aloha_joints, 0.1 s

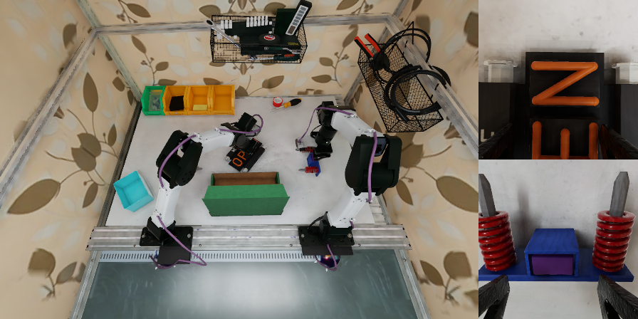R joints -1 105 78 -64 0 -90, 331 -309 85, -1 0 -100, 100 0 -1, 62. L joints -39 126 91 -28 0 -2, 407 -19 36, 36 -27 -90, -60 -80 0, 61. Camera -114 -4 840, 49 3 -87, 0 -100 -4
[-0.688, 2.206, 1.589, -0.485, -0.004, -0.037, 0.67, -0.010, 1.840, 1.361, -1.110, 0.001, -1.578, 0.67]

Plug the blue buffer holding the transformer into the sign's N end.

[-0.629, 1.982, 1.363, -0.372, 0.025, 0.010, 0.67, -0.010, 1.840, 1.361, -1.110, 0.001, -1.578, 0.67]
